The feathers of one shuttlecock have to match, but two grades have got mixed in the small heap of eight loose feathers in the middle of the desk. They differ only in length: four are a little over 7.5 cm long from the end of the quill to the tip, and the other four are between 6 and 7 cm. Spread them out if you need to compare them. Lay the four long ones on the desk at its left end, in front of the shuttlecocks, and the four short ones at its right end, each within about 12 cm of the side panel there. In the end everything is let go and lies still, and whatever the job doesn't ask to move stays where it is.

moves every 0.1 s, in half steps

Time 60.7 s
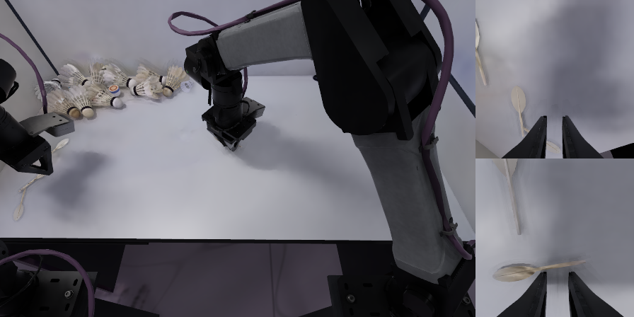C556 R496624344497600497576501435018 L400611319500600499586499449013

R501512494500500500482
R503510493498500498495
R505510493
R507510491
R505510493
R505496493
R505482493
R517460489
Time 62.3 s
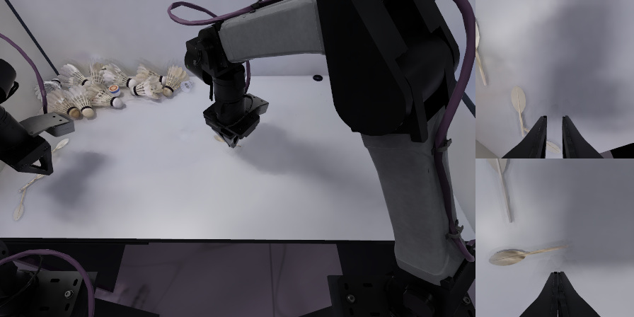C556 R497618341497600496576499435000 L400611319500600499586499449013

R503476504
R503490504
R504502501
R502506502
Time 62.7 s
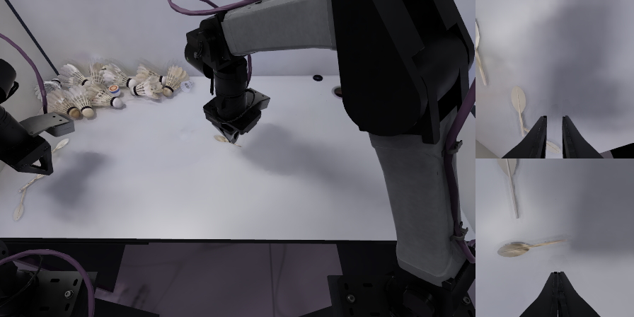C556 R497616342496600497576501435000 L400611319500600499586499449013

R500506502
R500506502
R500506502
R500506502
R500506502
R500506500
R500504500
R500504500
R503508518500498500518
R506512536500498500518
R507518560500498500513
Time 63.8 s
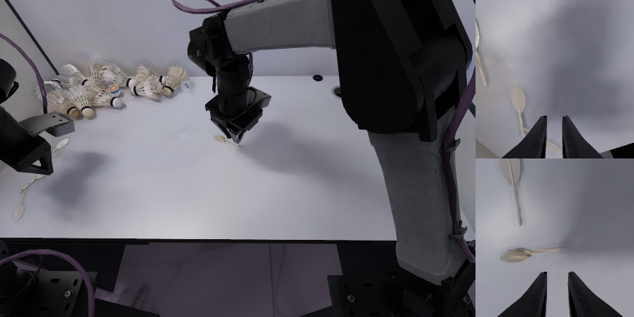C556 R498616345496600498577502436017 L400611319500600499586499449013

R508522576
R510522573
R511522567498494498500
R509526543495494497500
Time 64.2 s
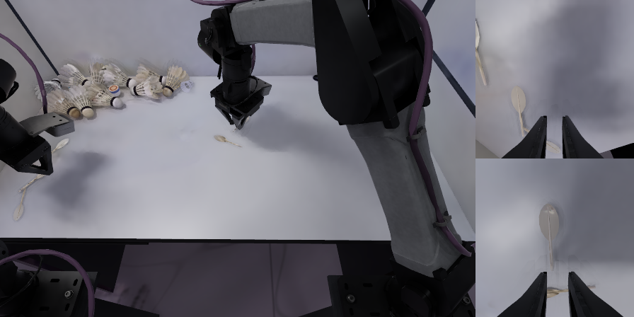C556 R500619358495600499576504435018 L400611319500600499586499449013

R504532526495494497500
R503536504495496497500
R500536498
R498526498
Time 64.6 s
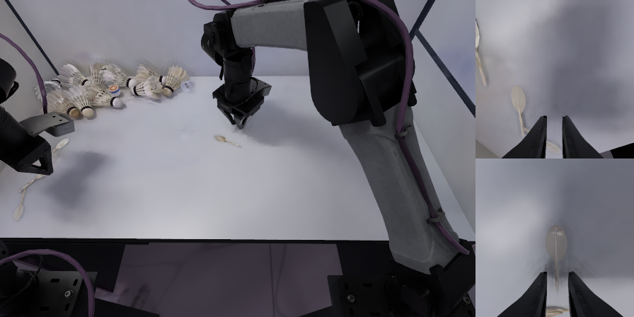C556 R500623360496600498577502436018 L400611319500600499586499449013

R498524498
R498520498
R500518498
R499520496
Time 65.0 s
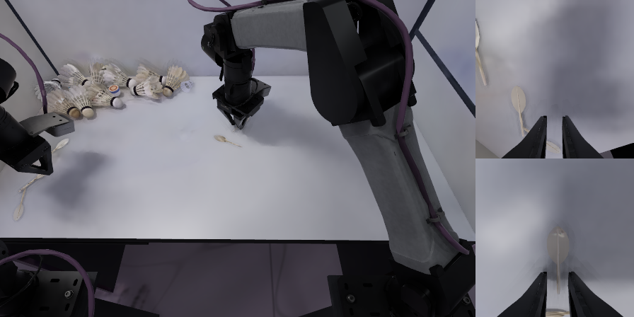C556 R500623360495600499577503436018 L400611319500600499586499449013

R499518496
R499516496498498498483
R499512496498498498483
R499512496498500498495
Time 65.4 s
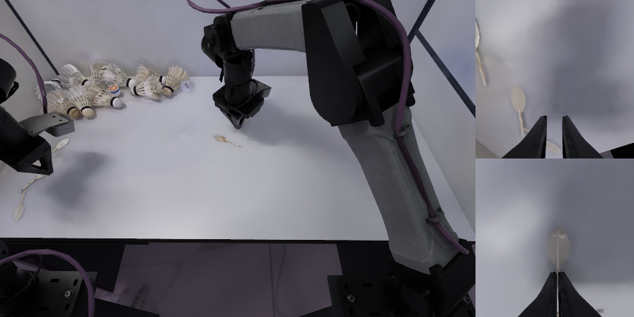C556 R501624360496600498577502437001 L400611319500600499586499449013

R502512498
R502512498
R500512498
R500498498
R502484498
R513462492
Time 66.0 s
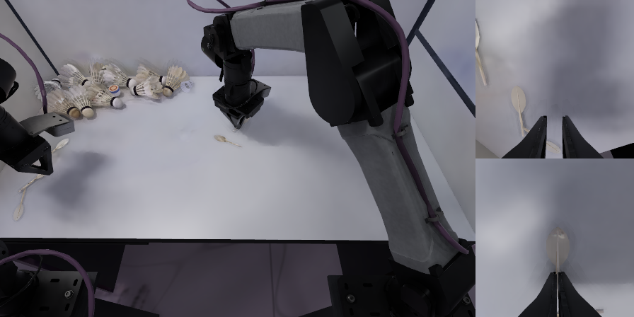C556 R501624360496600498577501437001 L400611319500600499586499449013

R520440489
R520442487
R518442487
R513444492
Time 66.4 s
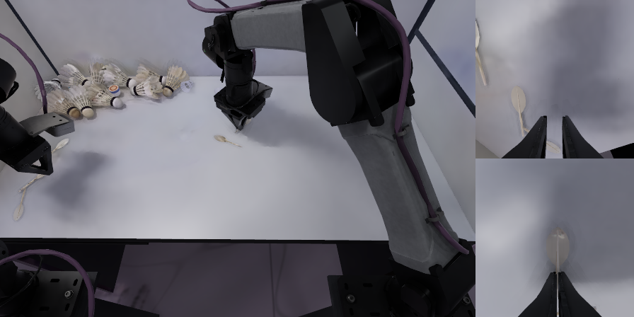C556 R502624358498600495578499437001 L400611319500600499586499449013

R510444496
R506444499
R506444501505500503500
R503446504507500505500
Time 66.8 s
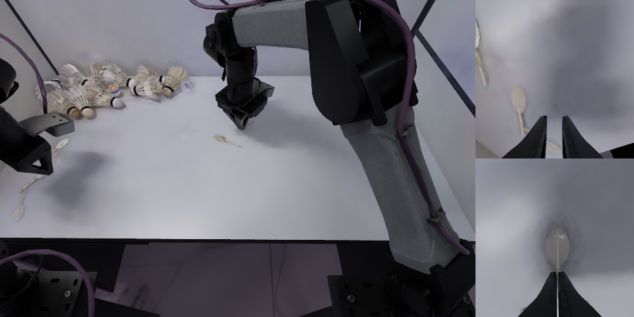C556 R503622357498600494578498437001 L400611319500600499586499449013

R499456506507500505500
R497472505507500503500
R498492502
R498506500
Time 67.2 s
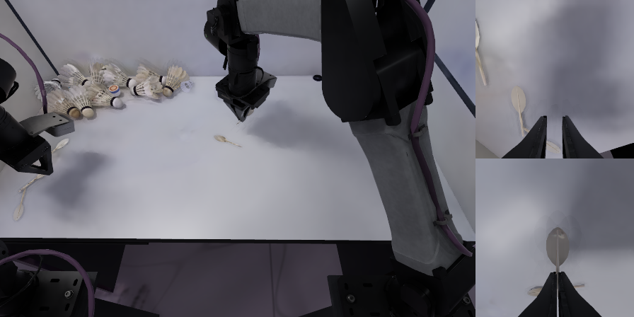C556 R503616358496600498577502437001 L400611319500600499586499449013

R498508500
R498508500
R500508500
R500508500
R500508500
R500508500
R500508500
R500508500
R524508486498490500500 L525500506500512500505
R548508472498482500500 L549500513500522500505
R568500459500474500500 L568500518500532500500
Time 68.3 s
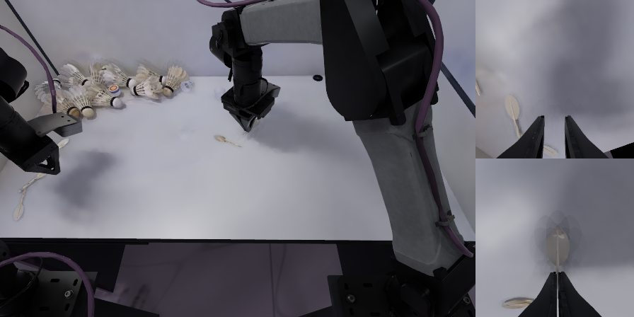C556 R508622352500600491580495441001 L405611320500600499582499442017

R571472473509470507500 L572500523500532502500
R555456489516468512500 L562500523498528500500
R551460490516466512500 L562502521498526500500
R554472483514464510500 L562504521498526500500
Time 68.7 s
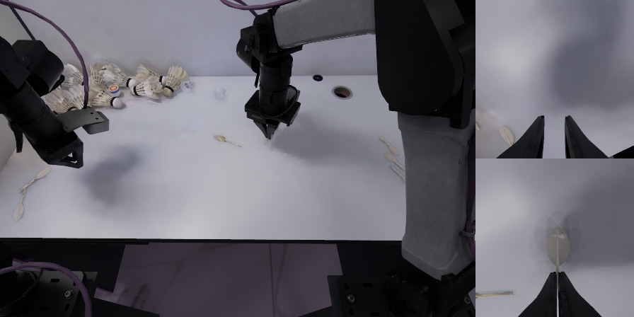C556 R520619346499600492588497452001 L416611324500600500570500428017

R555482479509466507500 L561504517498526502500
R559482478509466507500 L566504518498528502500
R560480480511464506500 L566504520498528502500
R557480479511464506500 L560504519498528502500
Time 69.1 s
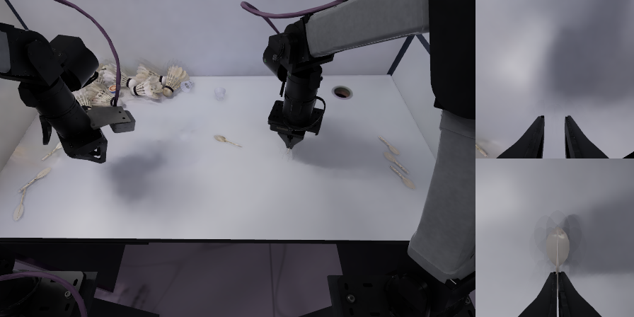C556 R532619338499600491594498465001 L427611327500600500557500418017

R559480477511464506500 L560504519496528503500
R561482476509462507500 L561504517496530503500
R557484477509464507500 L559506515496530503500
R559484477509464505500 L561506513496532503500
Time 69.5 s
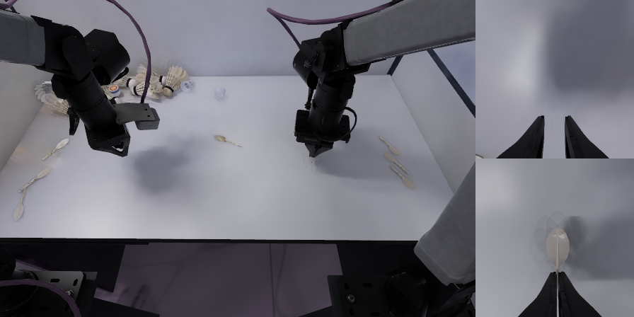C556 R543619332499600492598499479001 L437611331500600501543501410017

R561484474509462505500 L563506512494534503500
R559486475509464505500 L559506513494534503500
R563486474509462505500 L561506513495534505500
R564488472509460505500 L562508508495536505500
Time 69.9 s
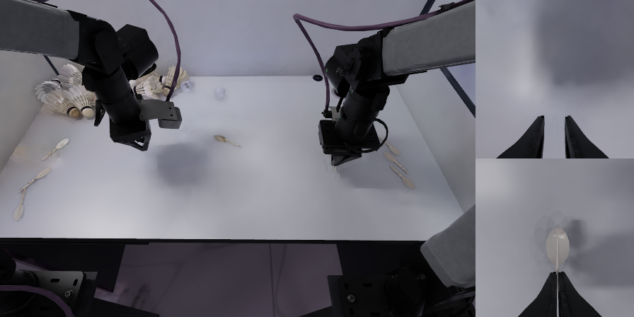C556 R552618326499600492600500491001 L446610335501600501529501404017

R558490473507462505500 L558508507495534505500
R560490470507462503500 L558510509495534505500
R562490470507460503500 L558510511495534505500
R560490470507462503500 L556510509495534505500
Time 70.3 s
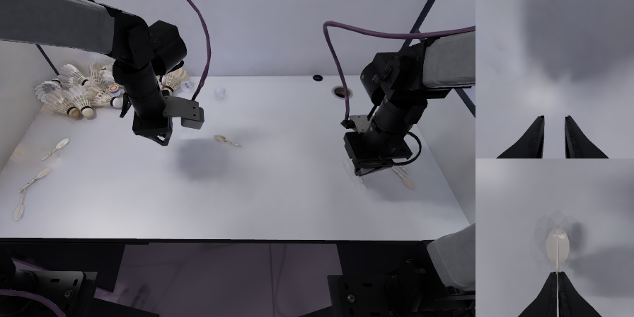C556 R565618318499600492600501508001 L459610339501600502510502401017

R564490470507460503500 L558510509495536505500
R564492468507458503500 L560512507493536507500
R560494468507460503500 L556512507495534507500
R561494466507458503500 L558514507495536507500
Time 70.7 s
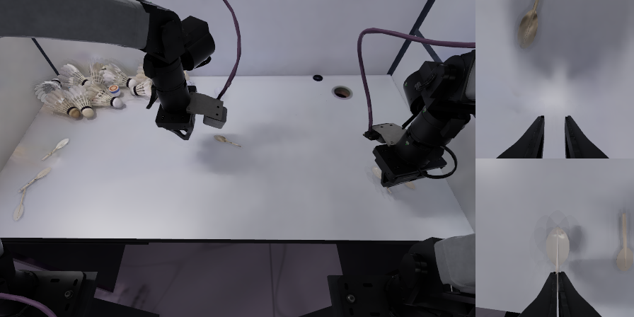C556 R577618311499600492598502521001 L470610343501600502493502400017

R562494468507456503500 L556514505493538507500
R558494469507458503500 L552514508493536507500
R547500476507462503500 L549514504493534507500
R534506485507466503500 L542516499493532509500
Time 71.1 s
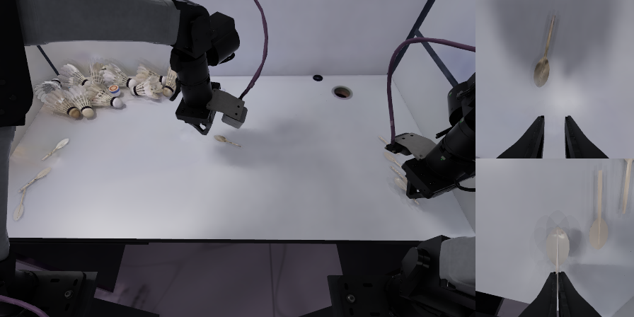C556 R587618305500600492594503535001 L481610347502600503476503403017

R525508490507470503500 L536516498493528509500
R517508495507476503500 L528518498493524509500
R512506500507482503500 L515518494493520509500
R507508503505486503500 L509518494493516509500
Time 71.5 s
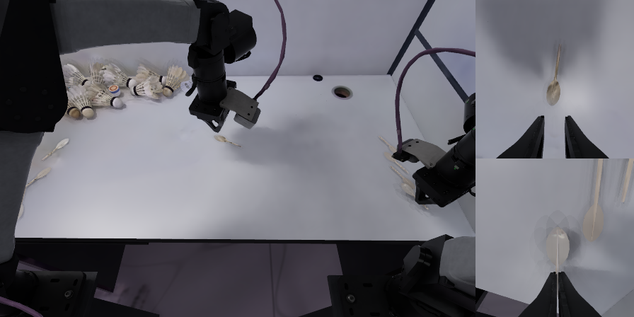C556 R591619303501600493590502544001 L487610349502600503466503406017

R501512504505490503500 L507518493493514509500
R498516502503494504500 L509520494493514509500
R498518500503496504500 L509520494493512509500
R500516502 L509520494493512507500
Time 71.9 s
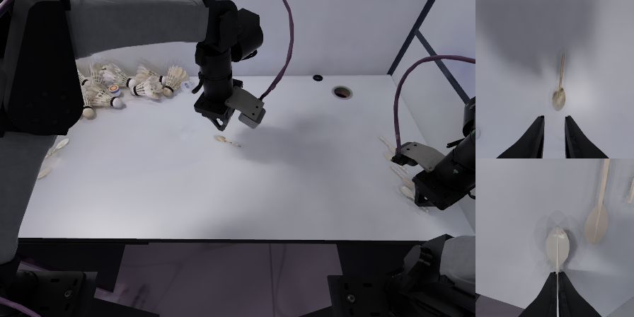C556 R591622302501600493589502546001 L490609350502600502461503408017

R500516502 L509520494493512507500
R499512504 L503520491495510507500
R499508504 L498522490495508507500
R499502504 L494522489493506507500
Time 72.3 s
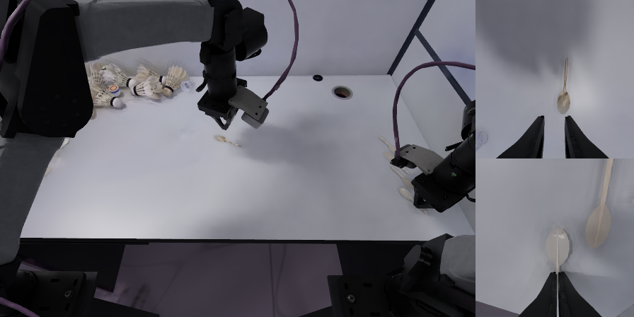C556 R592623302501600494588502547001 L491609350502600502458503409017

R497502505 L494522489493504507500
R496502503 L492522489493502507500
R494502503 L494522491495502507500
R494502503 L497518492495502507500
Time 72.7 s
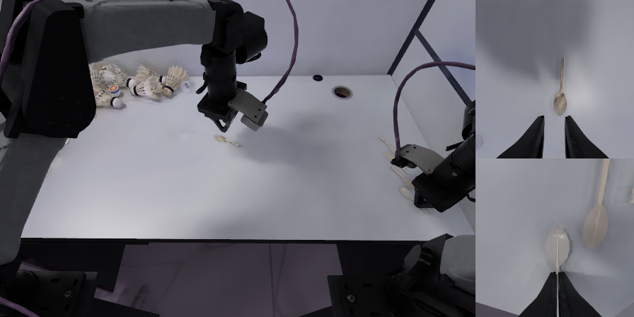C556 R592623302502600494588501547001 L491611350500600500457500410017

R494500501 L497512494
R494500501 L498504498
R496500501
L498496502
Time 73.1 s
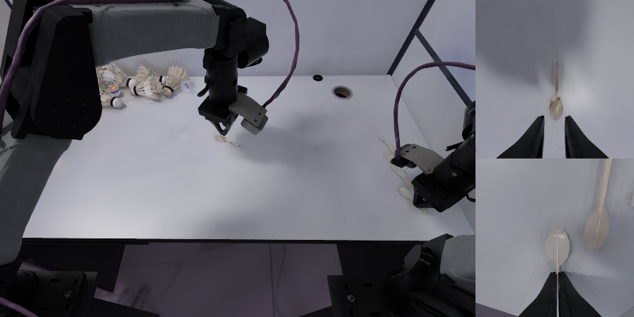C556 R592623303500600495588502547001 L491612349498600499456498410017

L500496502
L500496502
hold
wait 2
R500500498500498500514 L508510497
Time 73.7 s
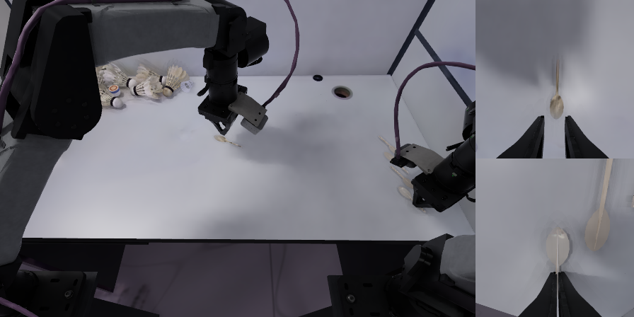C556 R591623303500600495588502547001 L491612349498600499456498410017

R500500498500498500513 L517522489
R500488500500498500509 L522534486
R500476502 L526546484
R499458504502502500540 L516554487
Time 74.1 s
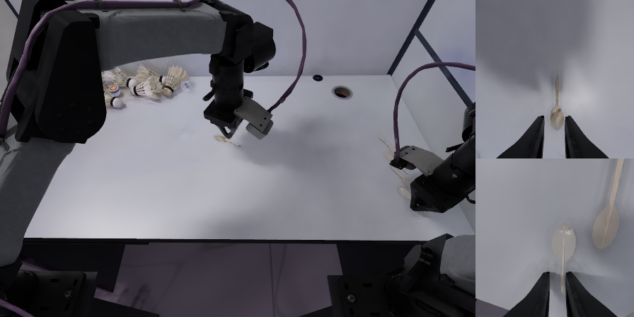C556 R591623301499600493588504548022 L494614347498600500454499411017

R500442512506502499540 L509556493
R498428525512506500540 L502550500
R490426528515510504538 L502546502
R484428529515516508528 L500534502
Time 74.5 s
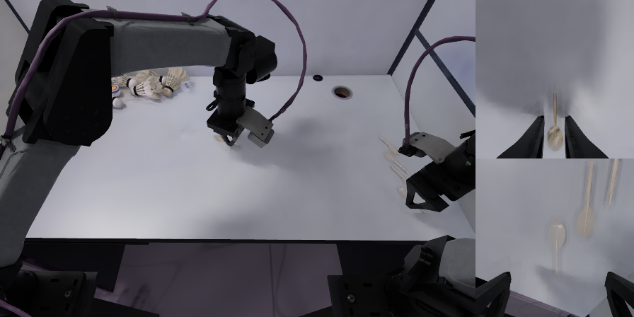C556 R591614304498600498589502546085 L494620346498600499454498411017

R480432529518518509509 L500526500
R477434534520520509500 L500520500
R475434536522518509500 L498520498
R474432539522518509500 L497520496
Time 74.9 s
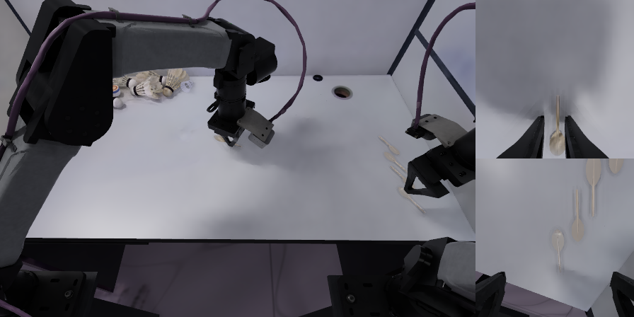C556 R588606308494600507592503539089 L495621347498600500454499411017

R476430540524520508500 L497518496
R476430542524520508500 L498514498500496500482
R476430542524520508500 L498514498500498500482
R478434540524518508500 L495500495498498500495
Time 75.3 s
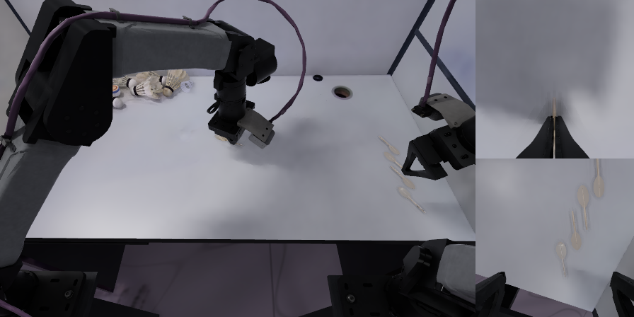C556 R585598312491598516595503532089 L495621347499600501456500410001

R480436538523518506500 L495486495
R485446531519514505500 L491476495
R488456526517512503500 L487470494
R494466523512508502500 L485464494
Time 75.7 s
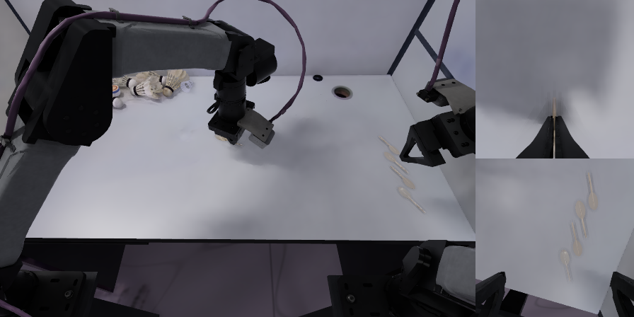C556 R583594315490597522596504527089 L495621347499600501456500410001

R495470521512506500500 L483460493
R495468521512504498500 L480454491
R495468521514504498500 L483450493
R498466523514504498500 L483444497
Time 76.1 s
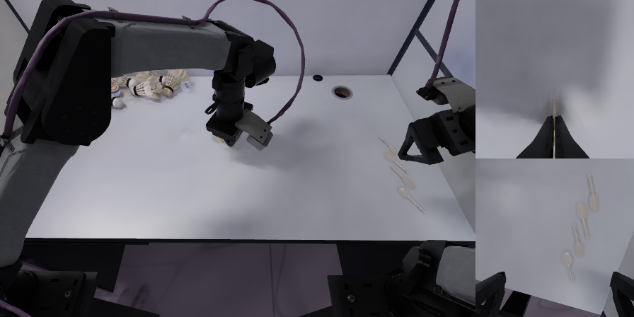C556 R582593315489597522597505525089 L493621345497600499456497410001

R498468523514504498500 L488444500
R499470520512502498500 L490444504
R499472520512502498500 L493448507503500495499
R499472518512502498500 L495450507503500495499
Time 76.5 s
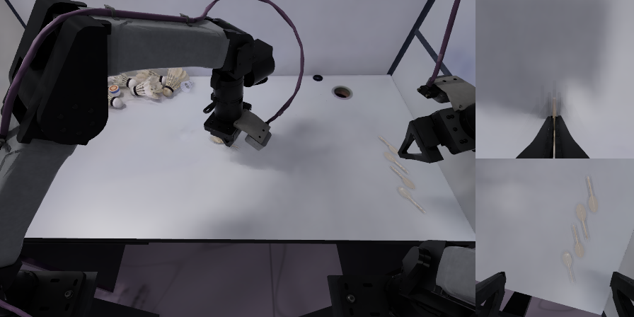C556 R582592316489597523597505524089 L492620345496600498456496410001

R499474518512502496500 L495452509503500495499
R501474518512502496500 L498452511505500493499
R501476516510502496500 L502454510505500493499
R502486512506502499500 L504464510505500493499
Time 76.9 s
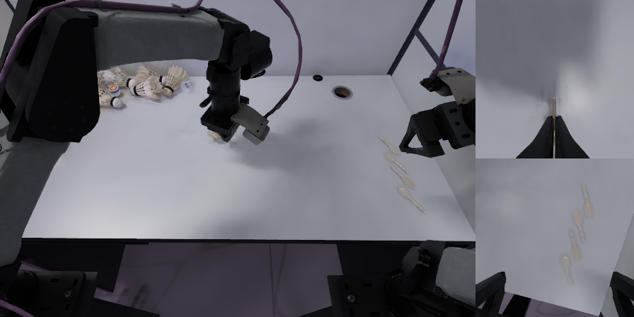C556 R582589317490596527597503523089 L491615345497600499457498410001

R501494508 L505482503
hold
L502506500
L502506500
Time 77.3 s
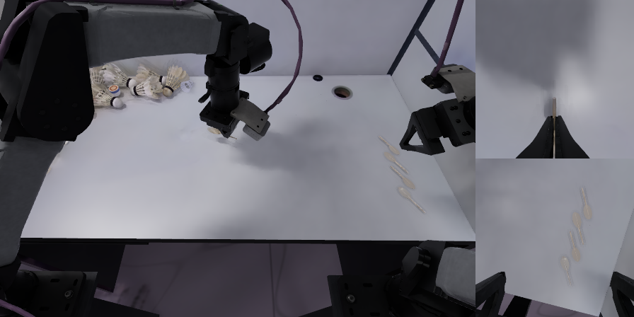C556 R582589318490596528597503523089 L492613346498600500456499410001

L504506499
L502506500
L502508500
L502508498
L502508498
L500508498
L500508498
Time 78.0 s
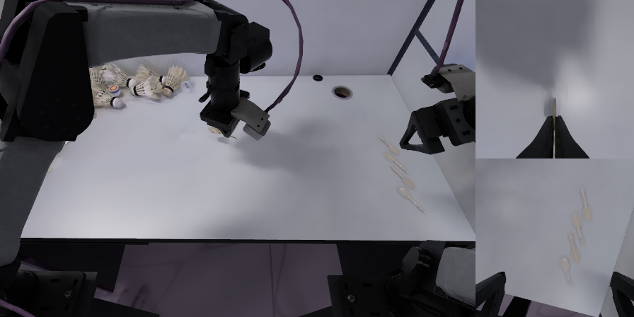C556 R582589318490596528597503523089 L492613346499600500456499410001

L500508500
L500508500
L471508496500488500499
L443508495500478500499
L414502491500466500499
L414478506505458495499
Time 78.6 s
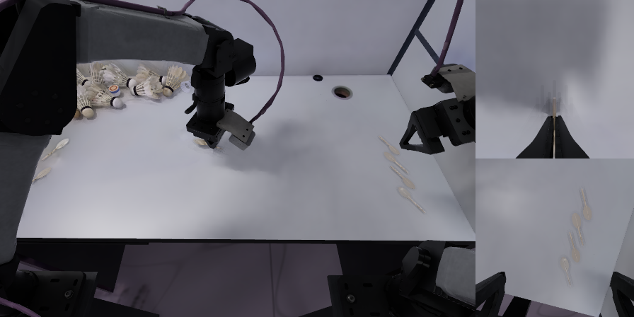C556 R582589318490596528597503523089 L481618342494600494465493407001

L433464513513460492499
L437468512513460492499
L432478505509460494499
L429486501507462495499
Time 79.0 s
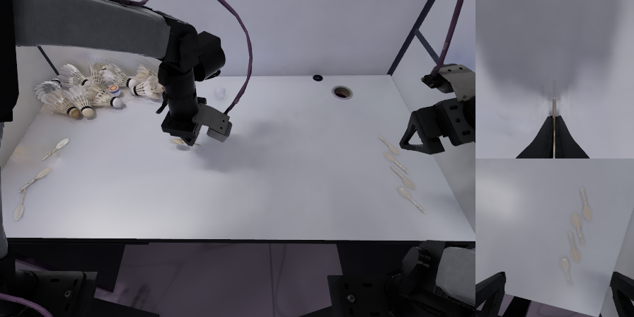C556 R582589318490596528597503523089 L469616341496600496483495402001

L426484504507460495499
L423484502509458494499
L432482503510462496499
L427484501510460496499
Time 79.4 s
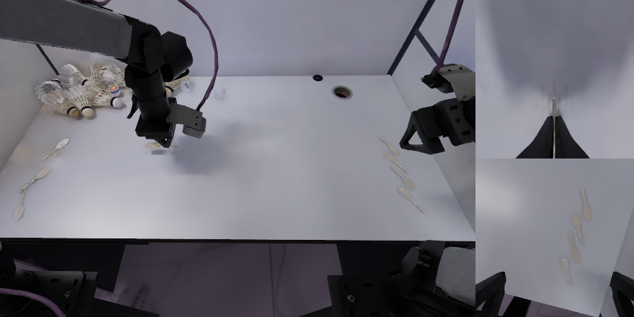C556 R582589318490596528597503523089 L457615340497600496500495400001

L425486502510460496499
L425488500508462497499
L423486500508462499499
L423486502508460499499
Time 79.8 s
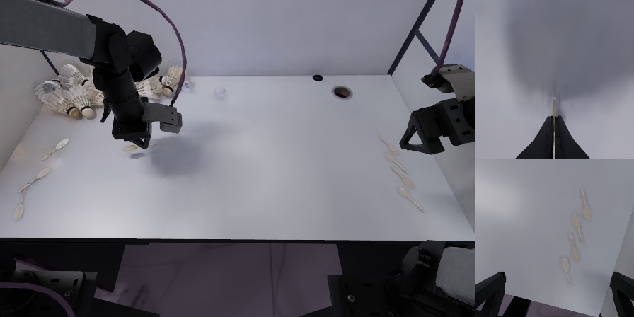C556 R582589318490596528597503523089 L443615338498600496521497402001

L427488497506464499499
L423490498506462499499
L418490497506462499499
L424490496506464499499
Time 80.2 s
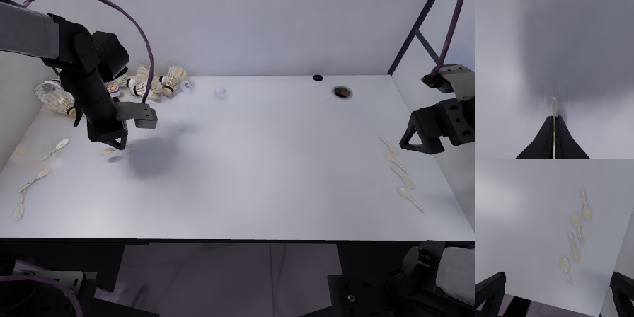C556 R582589318490596528597503523089 L432615337498600496537497407001

L422490494506462499499
L422492494506462499499
L426492493506464501499
L422492494506464501499
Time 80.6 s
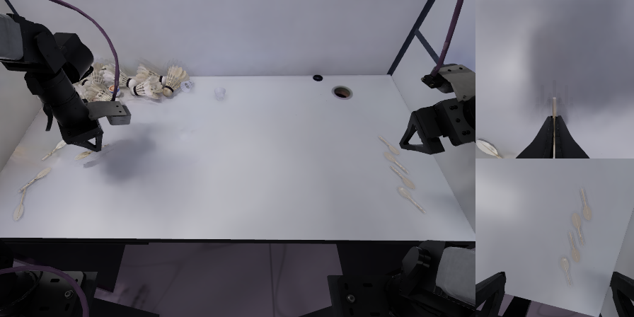C556 R582589318490596528597503523089 L418615336499600496556497417001

L420492494506464501499
L424492494506464501499
L422494492504464501499
L420494492504464501499
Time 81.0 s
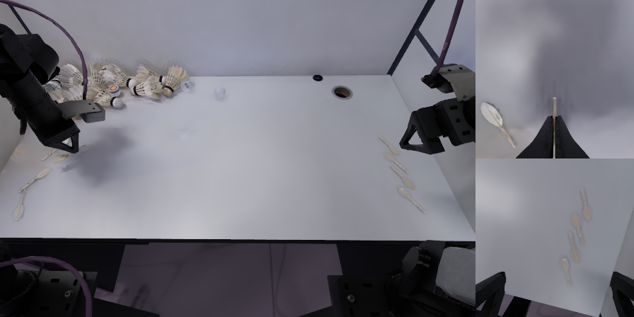C556 R582589318490596528597503523089 L405615335500600496570497429001

L424494492504466501499
L423502490505464503499
L423510490505464503499
L446510492502474502499
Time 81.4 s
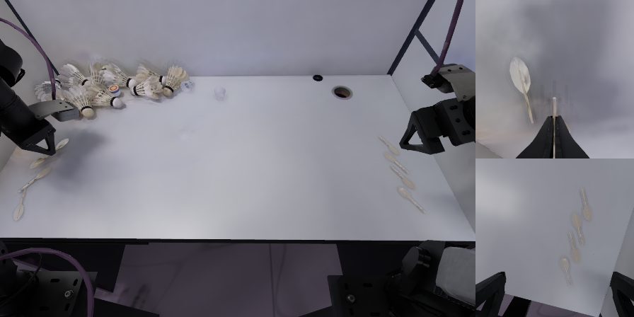C556 R582589318490596528597503523089 L395615333500600498581498441001

L463526494502482502499
L479542495500488502499
L489540494498492502499
L493526495498494502499
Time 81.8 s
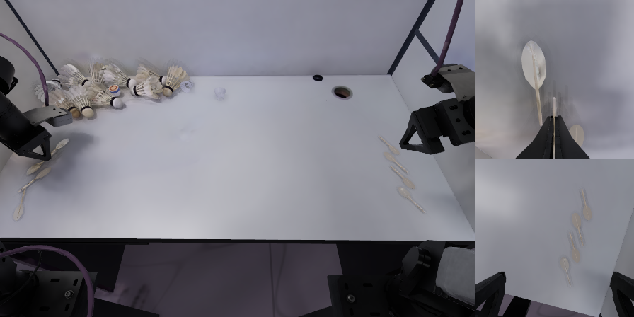C556 R582589318490596528597503523089 L390619333501600498585498447001

L494510499502494502499
L496504499502494502499
L495504495500494502514
L497504492498494502513
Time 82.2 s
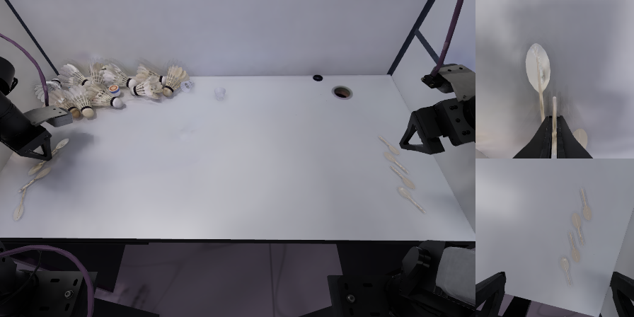C556 R582589318490596528597503523089 L390620333500600499585499447004

L497504494498496502509
L497502496
hold
hold
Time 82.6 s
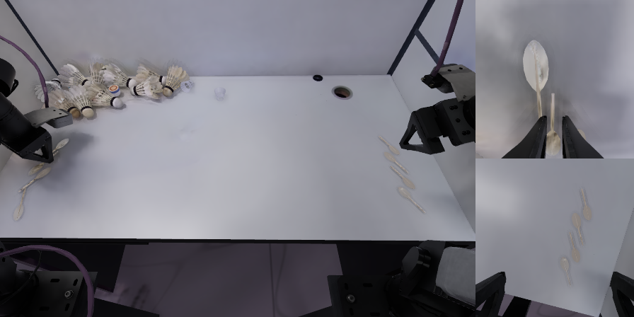C556 R582589318490596528597503523089 L390621332500600498586499449013

L497474496500500502500
L499448496502500500500
L507416483511492494540
L512388474521484491540
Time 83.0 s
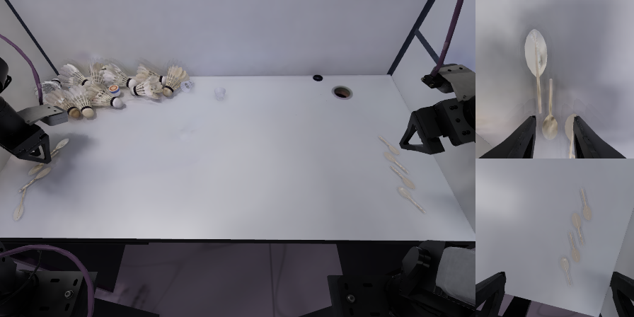C556 R582589318490596528597503523089 L389614331500600501587500451042

L522380460528478485540
L534392444527476480537
L540408435525476476527
L543412437527476476509
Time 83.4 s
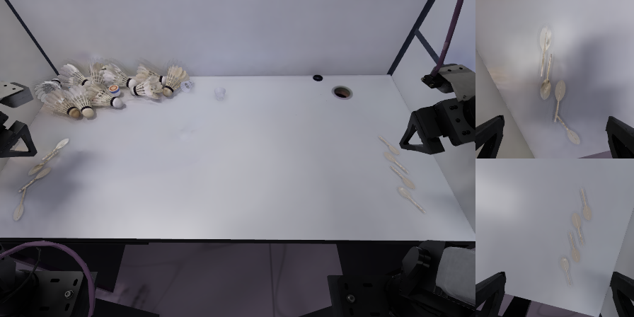C556 R582589318490596528597503523089 L391597324503598519593504463088

L540422447525480478500
L538432456521482480500
L532462471512490484500
L524484484504496487500
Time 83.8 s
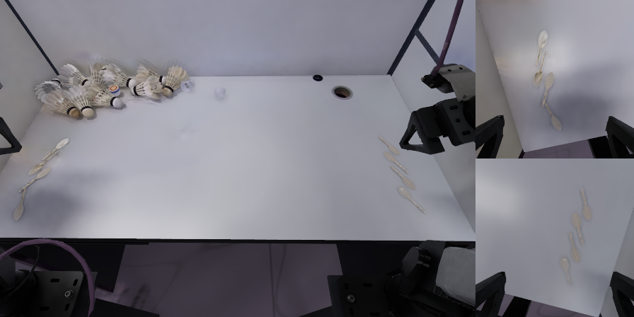C556 R582589318490596528597503523089 L395587317506595531596503473088

L519498493500500490500
L514500498501502492500
L510498498501502494500
L510496500501502494500
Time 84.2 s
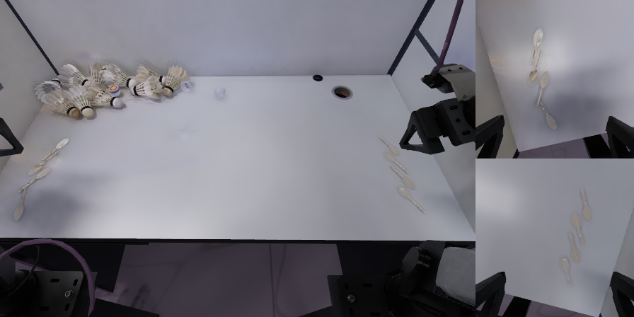C556 R582589318490596528597503523089 L396587316508595530596500473088

L508496501
L506496501
L502496502
hold
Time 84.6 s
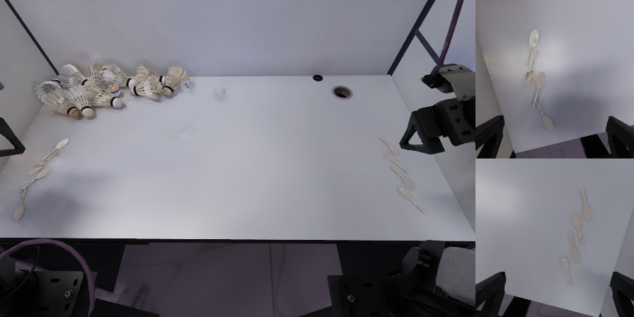C556 R582589318490596528597503523089 L397587316510595530596498473088

L498496502
L498498502
L498498502
L498498502
